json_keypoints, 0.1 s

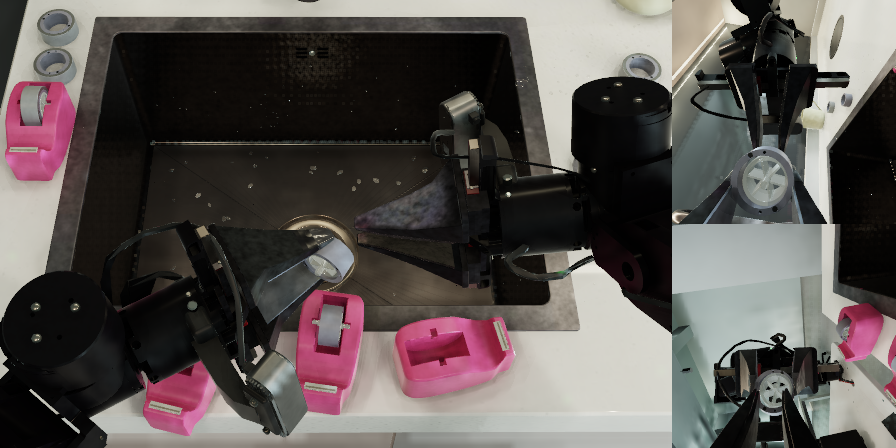R 275 -45 173, -2 99 -13, -10 -13 -99, 19. L 261 1 169, 45 -89 5, -9 -10 -99, 34. Camera -22 -2 686, 51 -2 -86, -3 -100 1
{"right": {"points": [277.1, -163.6, 189.0, 276.9, -42.1, 192.3, 273.1, -47.2, 154.1]}, "left": {"points": [206.6, 107.6, 162.9, 258.2, -2.2, 142.5, 262.9, 3.4, 196.2]}}

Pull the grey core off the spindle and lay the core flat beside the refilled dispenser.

{"right": {"points": [275.8, -155.3, 188.1, 274.9, -33.9, 190.9, 271.1, -38.9, 153.7]}, "left": {"points": [206.3, 107.5, 163.0, 258.5, -1.7, 147.4, 262.3, 2.9, 191.4]}}
